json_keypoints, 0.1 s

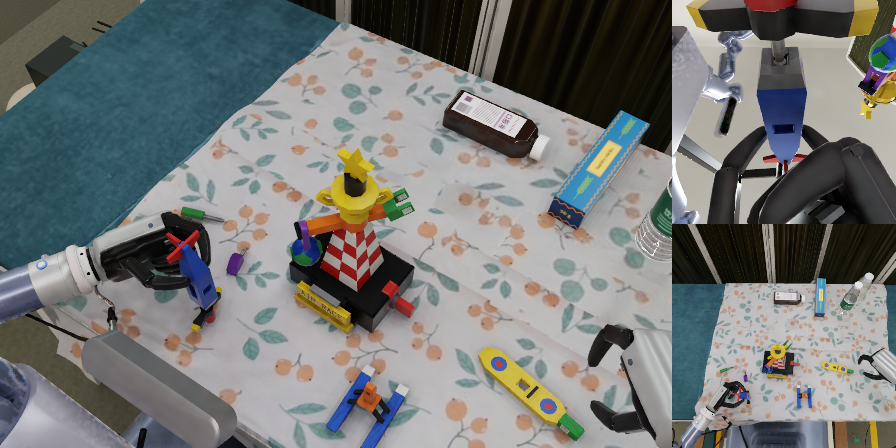R 371 -316 169, -10 64 -76, 84 47 28, 32, tips -37 67 129, -36 121 136, -33 84 80, -50 84 71, -68 90 65. L 269 124 117, -6 -86 50, 100 -5 3, 23, tips 46 68 129, 50 115 135, 39 83 79, 54 84 68, 70 91 59. Camera 9 -247 822, 48 32 -82, 55 -83 0
{"right": {"points": [383.0, -392.5, 260.7, 349.4, -328.2, 161.5, 393.4, -303.7, 176.4], "thumb": [-36.5, 67.3, 128.8], "index": [-36.4, 121.5, 135.5], "middle": [-33.2, 83.8, 79.5], "ring": [-49.8, 84.2, 71.3], "little": [-67.7, 89.7, 64.5]}, "left": {"points": [276.3, 227.3, 56.9, 290.5, 122.7, 117.9, 247.4, 124.9, 116.5], "thumb": [45.8, 68.1, 128.6], "index": [49.9, 114.8, 134.6], "middle": [39.2, 83.1, 79.5], "ring": [53.9, 84.5, 68.4], "little": [69.9, 91.3, 58.9]}}

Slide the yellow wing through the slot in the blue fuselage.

{"right": {"points": [383.1, -392.5, 260.8, 346.8, -329.6, 160.9, 396.2, -302.2, 177.6], "thumb": [-36.5, 67.7, 128.7], "index": [-36.4, 121.4, 135.5]}, "left": {"points": [274.6, 226.0, 51.2, 277.1, 122.1, 112.1, 257.1, 123.1, 111.4], "thumb": [45.8, 68.0, 128.6], "index": [49.8, 114.5, 134.5], "middle": [39.3, 83.1, 79.6]}}
